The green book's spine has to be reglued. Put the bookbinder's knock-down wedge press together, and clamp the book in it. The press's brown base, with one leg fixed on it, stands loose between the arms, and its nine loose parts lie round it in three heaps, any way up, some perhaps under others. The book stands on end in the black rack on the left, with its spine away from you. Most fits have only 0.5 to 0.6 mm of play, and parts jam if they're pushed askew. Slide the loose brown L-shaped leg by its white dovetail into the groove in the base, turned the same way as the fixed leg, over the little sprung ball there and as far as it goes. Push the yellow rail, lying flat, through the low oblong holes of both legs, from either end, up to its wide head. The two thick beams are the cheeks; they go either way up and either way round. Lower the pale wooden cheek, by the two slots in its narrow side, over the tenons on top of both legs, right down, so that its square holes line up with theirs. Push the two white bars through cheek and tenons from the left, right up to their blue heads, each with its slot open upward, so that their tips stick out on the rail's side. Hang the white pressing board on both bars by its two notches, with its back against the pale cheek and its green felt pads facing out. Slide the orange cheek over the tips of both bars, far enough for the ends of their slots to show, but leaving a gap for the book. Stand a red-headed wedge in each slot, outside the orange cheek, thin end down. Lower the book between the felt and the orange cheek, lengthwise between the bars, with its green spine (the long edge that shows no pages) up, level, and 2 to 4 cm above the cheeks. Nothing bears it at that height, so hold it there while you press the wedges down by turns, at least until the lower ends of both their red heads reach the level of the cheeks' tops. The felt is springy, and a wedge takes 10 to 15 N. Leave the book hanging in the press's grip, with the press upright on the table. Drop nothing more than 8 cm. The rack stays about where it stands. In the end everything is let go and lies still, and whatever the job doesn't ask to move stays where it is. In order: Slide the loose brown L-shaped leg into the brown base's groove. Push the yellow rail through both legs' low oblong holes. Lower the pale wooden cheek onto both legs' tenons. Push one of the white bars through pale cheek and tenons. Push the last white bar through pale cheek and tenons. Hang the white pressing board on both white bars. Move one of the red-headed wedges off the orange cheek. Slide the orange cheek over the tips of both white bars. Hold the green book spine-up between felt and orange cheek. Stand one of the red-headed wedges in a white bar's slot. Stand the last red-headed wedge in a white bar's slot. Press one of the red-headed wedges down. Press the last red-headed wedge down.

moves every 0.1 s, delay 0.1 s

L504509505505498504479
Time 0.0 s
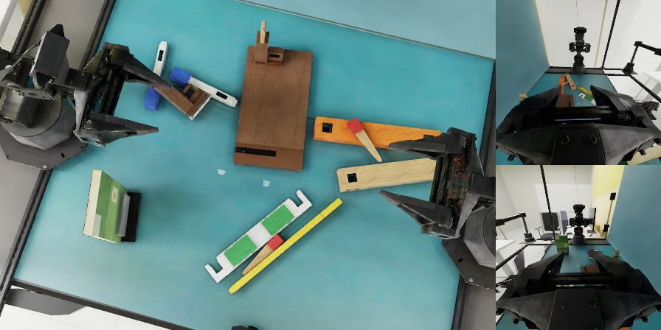C576 R551665288403498526526498597065 L470669313598505481481497402064

L509519510509496509479
L512526516514495514488
L513526520515494515500
L512525522515495515500
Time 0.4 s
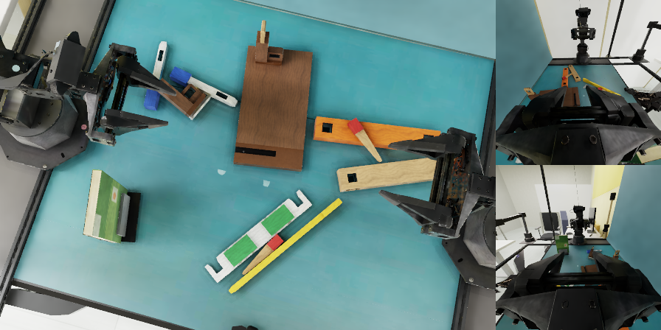C576 R551665288403498526526498597065 L472676315597516484484504401044

L511525522515496516500
L508526522514498517500
L506524522513498517500
L504525523511499518500
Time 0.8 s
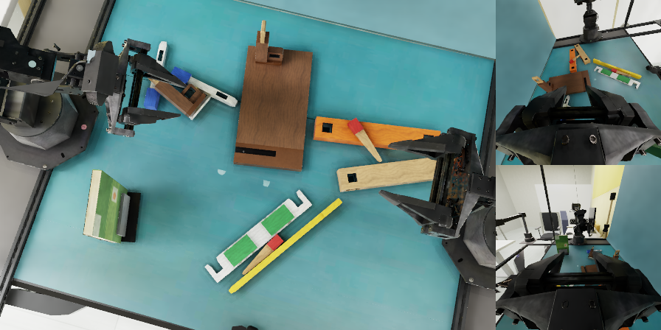C576 R551665288403498526526498597065 L474687323592539495486521403044

L502525523510500518500
L499525522508500519500
L498524521507500519500
L496523520507503519500
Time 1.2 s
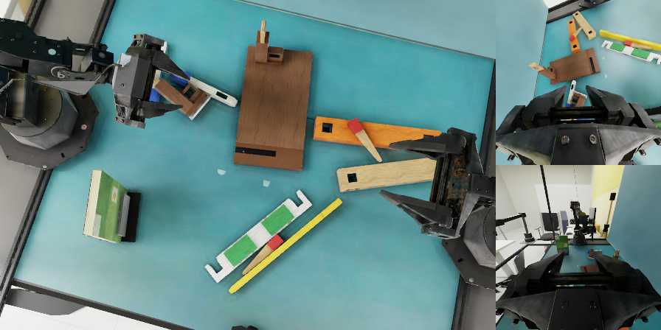C576 R551665288403498526526498597065 L474700332578563503478531408044

L493523521506504520500
L490522520504504520500
L489521519502505520500
L486520517500506520500
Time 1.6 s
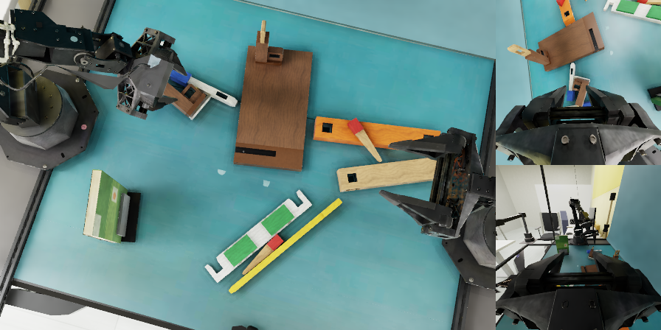C576 R551665288403498526526498597065 L470710339558581505464531412044

L486517515499506518500
L492509510498504512500
L493505508497504509500
L493505507497504509500
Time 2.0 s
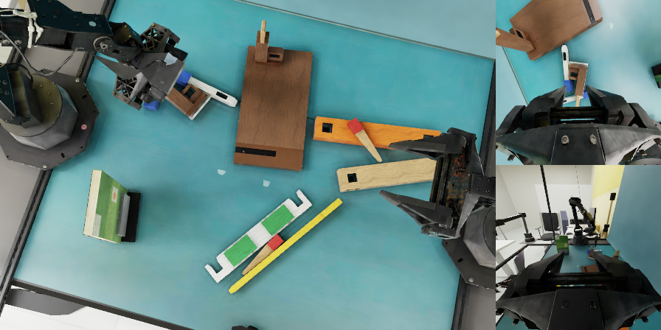C576 R551665288403498526526498597065 L464718343539592500452521415044

L493505507497504508500
L494503505497503507500
L496501504497503505500
L496500503497503504500
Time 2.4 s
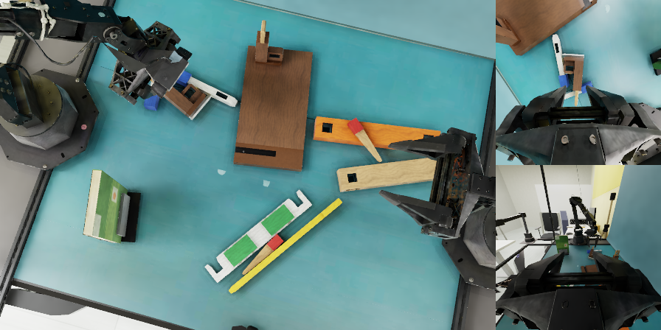C576 R551665288403498526526498597065 L461721345528596496445512417044

L497500503497503504500
L497499503497502503500
L497499503496502504500
L499498503497501502500
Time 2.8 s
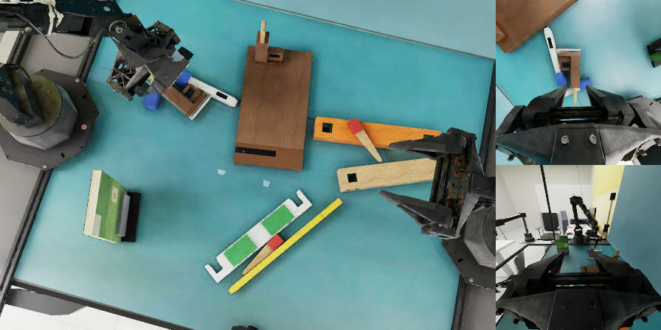C576 R551665288403498526526498597065 L458723346522597492442506419044

L501496502
L503495501
L503495501
L504495500
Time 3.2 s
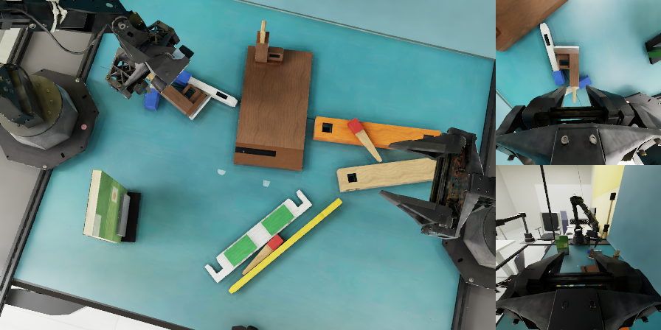C576 R551665288403498526526498597065 L457723347518598489441502419044

L504495501
L503496500
L502496501
L502498501
L501499500
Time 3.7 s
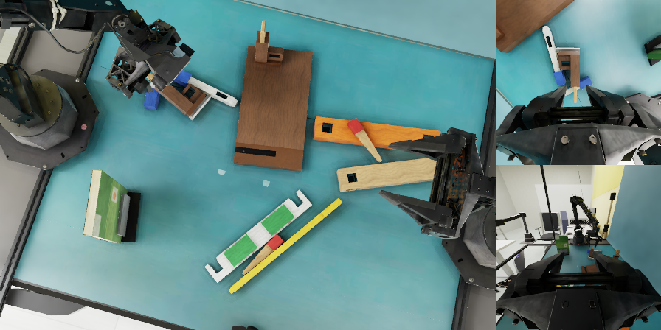C576 R551665288403498526526498597065 L458722347519598489441503419044

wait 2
L501503499
L501506499
L502509498500501500500
L501511497
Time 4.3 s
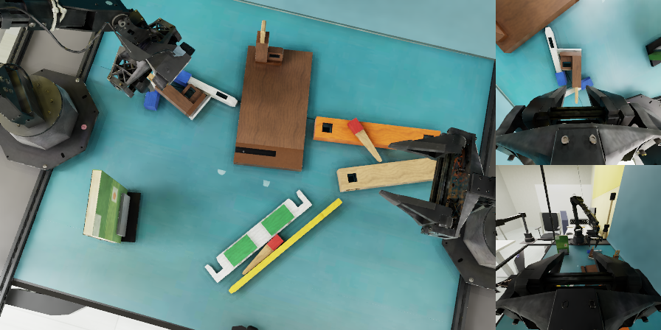C576 R551665288403498526526498597065 L459722347521597490441504419044

L500511496
L498512495500502502500
L497513494
L497514494
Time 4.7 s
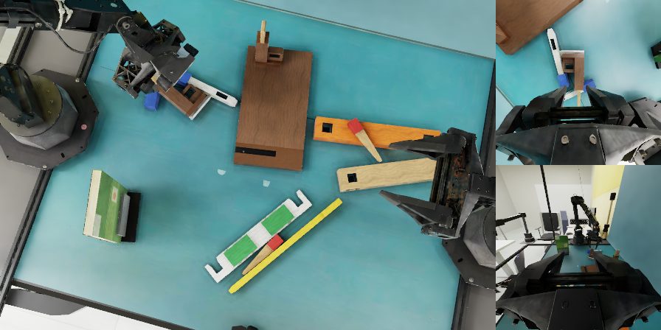C576 R551665288403498526526498597065 L461724348522597490442505419044

L497514494
L497513494
L496513494
L495514494
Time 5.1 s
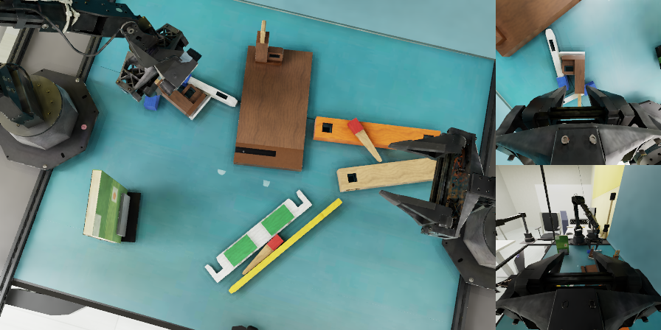C576 R551665288403498526526498597065 L462727347522597491441505419044

L496514494
L495514493
L495514494
L495514494
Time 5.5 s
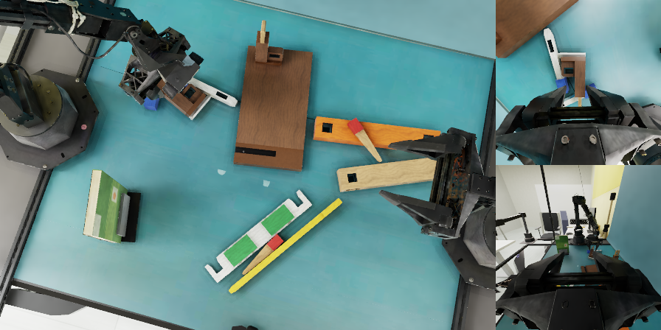C576 R551665288403498526526498597065 L462730347522597491441505419044

L495513494
L495514493
L495514493
L494511494
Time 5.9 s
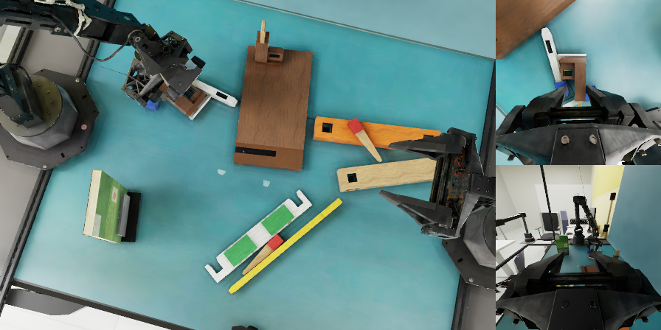C576 R551665288403498526526498597065 L463733346522597490441505419044

L494507495
L493506494
L493506495
L493506495
L492506495
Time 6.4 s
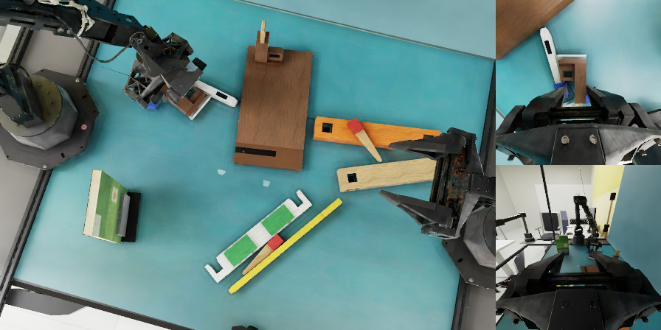C576 R551665288403498526526498597065 L463734346522597490441505420044

L495504496
L497502497
L499501498
hold
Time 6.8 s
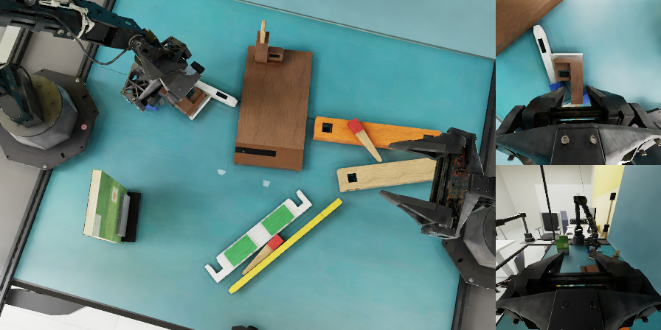C576 R551665288403498526526498597065 L462735345520597490440504420044

hold
hold
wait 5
L499500500500500500460
L499500500500500500460
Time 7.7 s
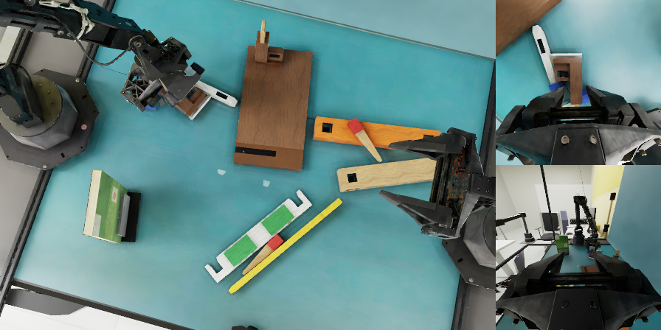C576 R551665288403498526526498597065 L462735345520597490440504420044

L500500501501500500470
L500500500500500500477
L500500501500500500477
L500500501500500500477
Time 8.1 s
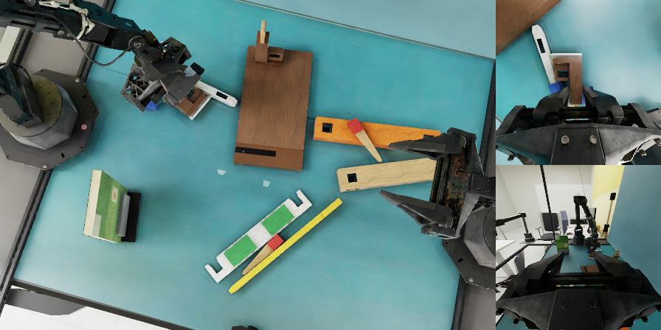C576 R551665288403498526526498597065 L461735345520597490440504420023

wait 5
R498506508501502498500 L500490500
R496512515502505497500 L500479500
R494520524502507494500 L502466500500501499490
R494525528502507493500 L507457501501502498490
R496522524501506494500 L508463501
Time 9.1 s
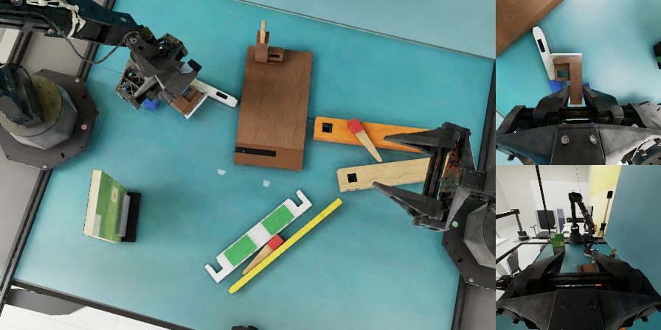C576 R550667291404500529529496596065 L460731344518598489439502421023

R497524524501506493500 L504470497503504502490
R497528525500505493500 L501473493504508506490
R498532528500506492500 L501474490504510507490
R502533528499506492500 L501479491505511507490
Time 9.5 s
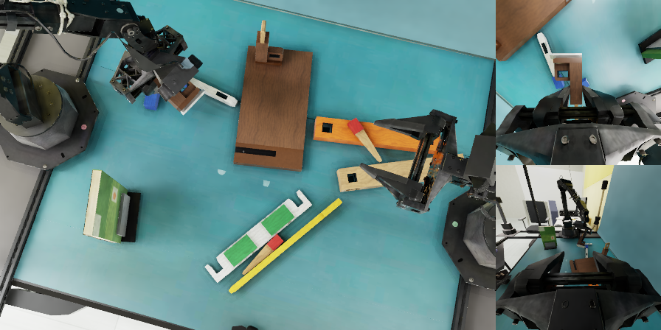C576 R548677301407508537536492593065 L459720343511599490435500424023

R503535525497504492500 L500485493507510508490
R505535525496504492500 L499488493507510508490
R507537523495503493500 L499492493507510508490
R509538520494503493500 L499494494508510508490
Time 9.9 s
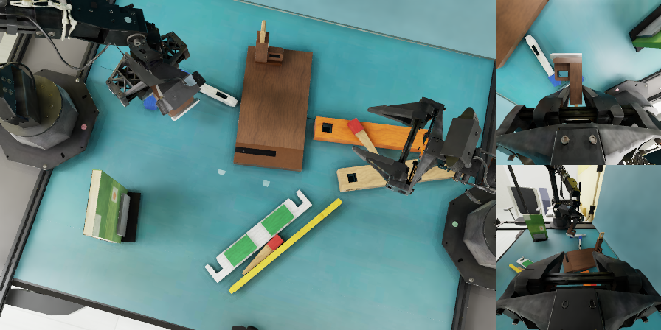C576 R548687310410516541540491591065 L458716340500600495427497431023

R510537518493502494500 L500495495508510507490
R512537515491502495500 L501496495509511508490
R514539513489501495500 L501497495510512508490
R512530509491501496500 L503496496509509506490
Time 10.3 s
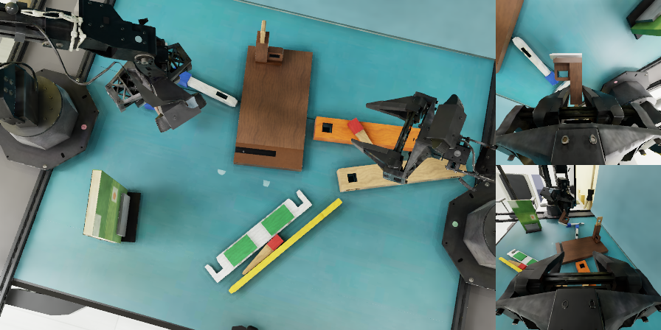C576 R551699316413526541542495591065 L456716338489599505420494440023

R507517504495501498500 L503496496510510506490
R503506500 L503497496512512507490
R503501499 L505497495515514508490
R502501498 L506496494516515507490
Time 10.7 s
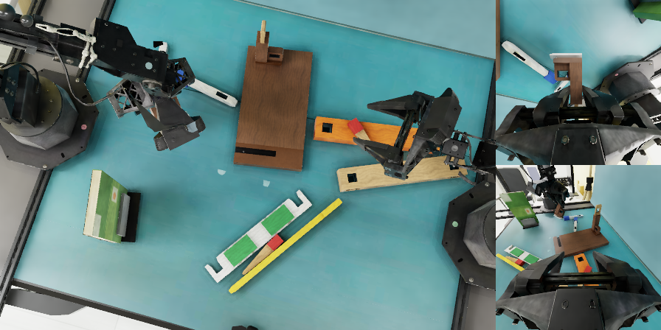C576 R553707319414532540543501590065 L455716337480596519414492450023

R502501499 L508495494517515505490
R502501499 L509495494517515504490
L511495493517515503490
L513494493517515503490
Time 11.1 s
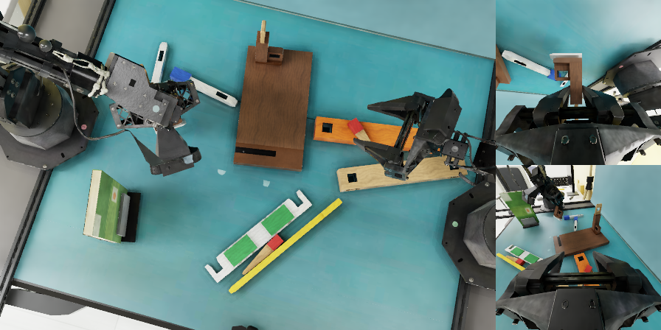C576 R554707319414533540543501590065 L456716334477587543406492466023

L515493491518515501490
L516493490518515500490
L518494487518516498490
L519494486517516497490
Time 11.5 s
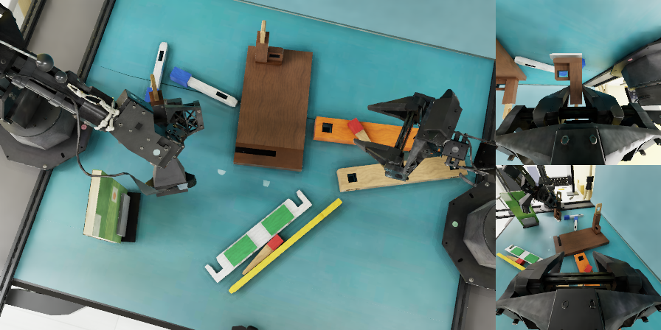C576 R554707318414533540543501590065 L460715331483575564402494481023

L521496483517516496490
L522496481517516495490
L525503478516516494490
L525507478514515494490
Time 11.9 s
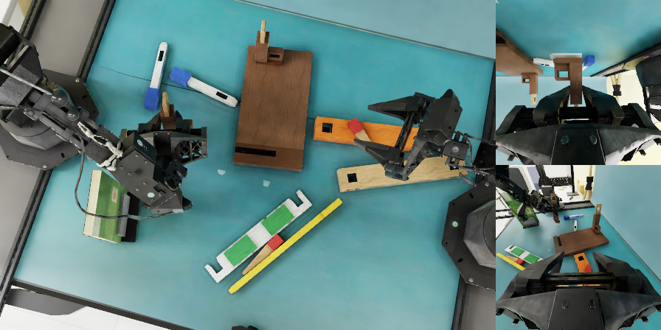C576 R554707319414533540543501590065 L466716325498561579400498499023

L521506482510512494490
L520505487506507495490
L519505492503504496490
L518504495502502497490
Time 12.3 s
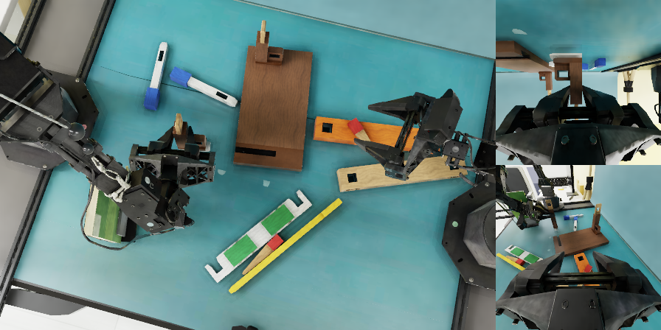C576 R554707319414533540543501590065 L471720320510551585401500511023

L516503496501502497490
L511500497500501497490
L511497498
L512495498
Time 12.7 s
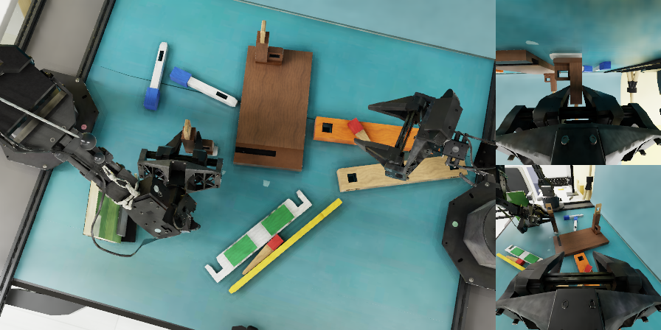C576 R554707319414533540543501590065 L475722319512550586401500514023

L513495499
L514495498
L514494499
L511494499
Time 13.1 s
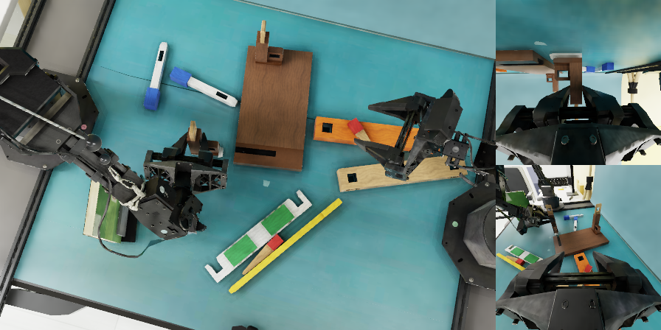C576 R554707319414533540543501590065 L477723318512551585401501513023

L508493500
L505494500
L505494500
L505494500
L505493500
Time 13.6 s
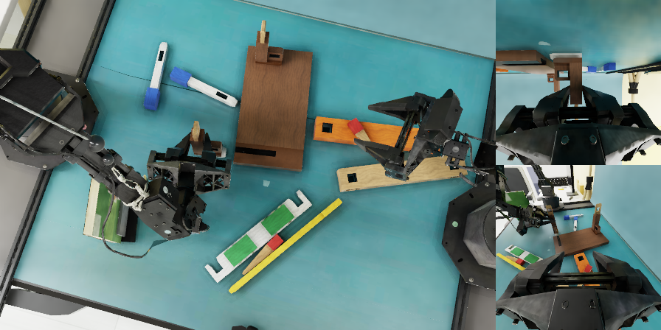C576 R554707319414533540543501590065 L479723318512551585401501513023

L504494500
L503496500
L501497499
L501498500
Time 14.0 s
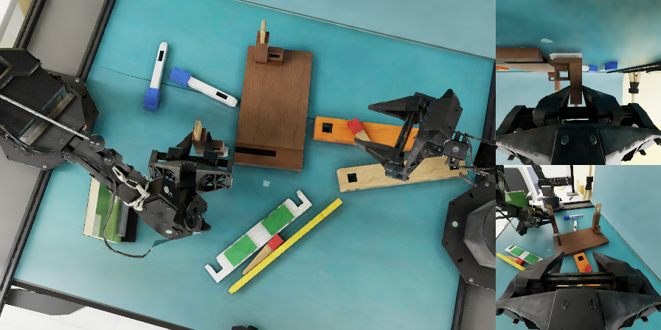C576 R554707319414533540543501590065 L480722318513550586401502513023

L501497499
hold
hold
hold
hold
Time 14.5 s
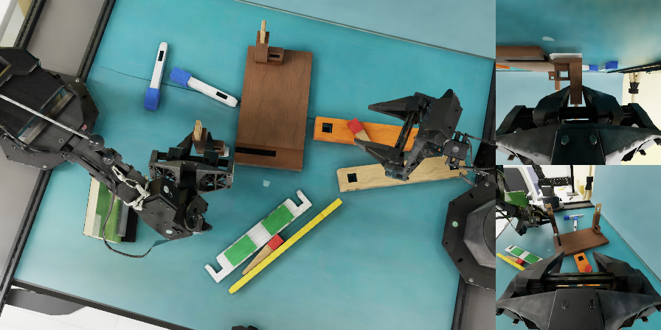C576 R554707319414533540543501590065 L480721318513550586401503513023

L502499500
L504499502501501500490
L505499502
L506499502502500500490
L504500502
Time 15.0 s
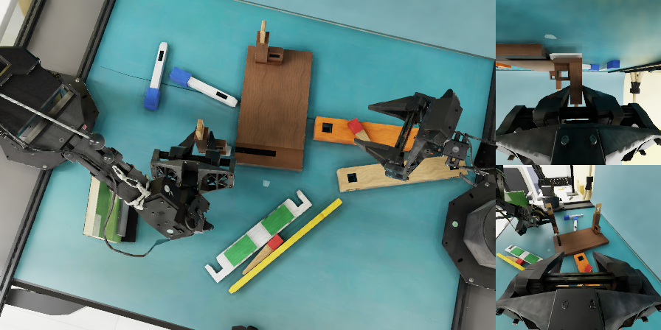C576 R554707319414533540543501590065 L481721318514550586401503514023

L502502501
L501504501
L500504500
L500505500
L500505500
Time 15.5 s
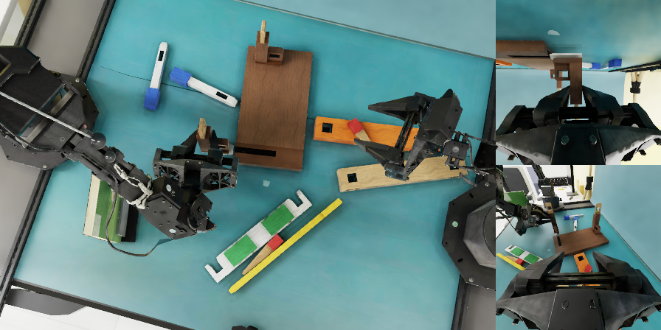C576 R554707319414533540543501590065 L482720318514549586401504514023

L499503502
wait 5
L500501500
L501501500
L503500499
L504500499
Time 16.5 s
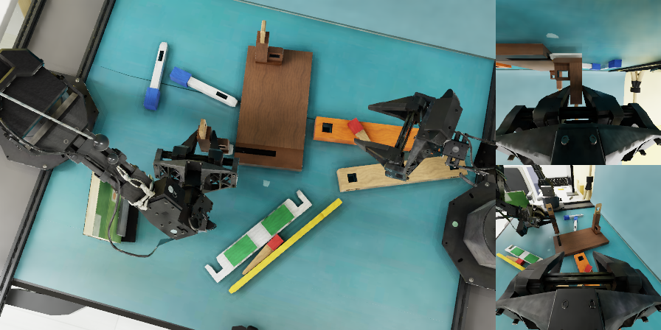C576 R554707319414533540543501590065 L482721319513548586401503514023

L505500499
L505500499
L506499499
L507499498
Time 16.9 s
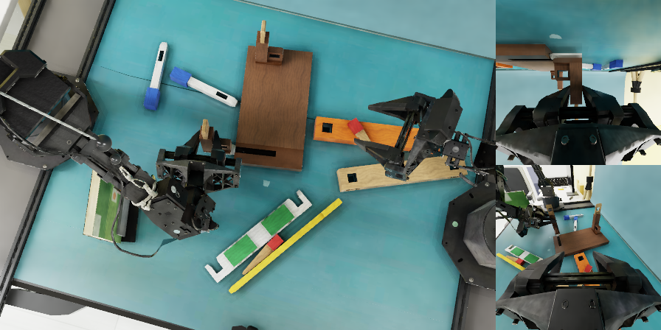C576 R554707319414533540543501590065 L483721319513549586401503514023

L507499499
L507499499
L508499499
L509500499
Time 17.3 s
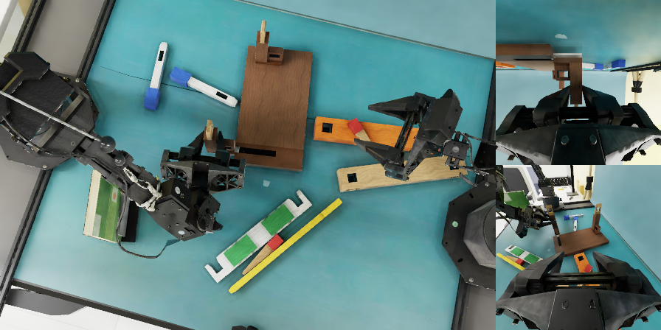C576 R554707319414533540543501590065 L485721318513548587401503514023

L508500499
L508500498
L508500499
L509500499
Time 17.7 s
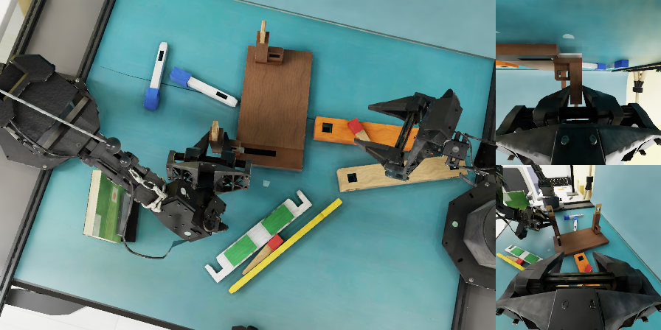C576 R554707319414533540543501590065 L488721318513548587401503514023

L508500499500501499490
L508500499
L508501498
L508501499
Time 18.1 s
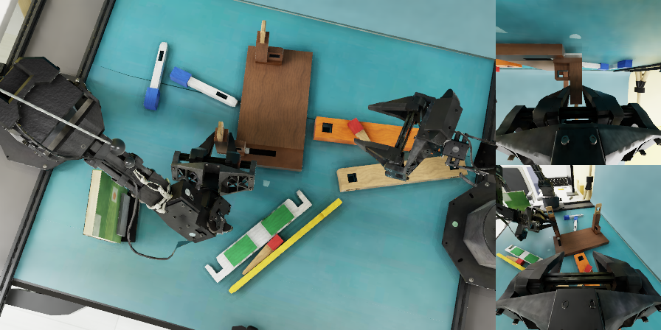C576 R554707319414533540543501590065 L491721318514548587401503514023

L508500499
L508500499
L508501498
L508501499
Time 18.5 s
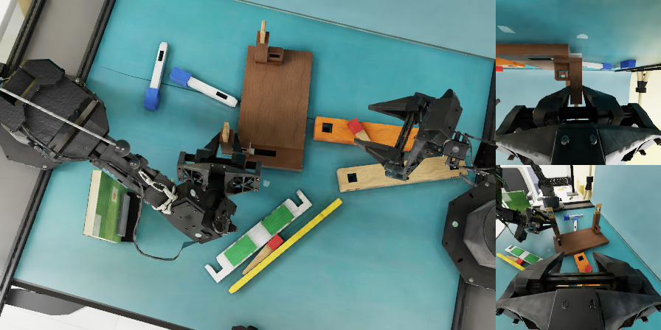C576 R554707319414533540543501590065 L493721317515548587401504515023

L508500499
L508500498
L508501499
L508501499
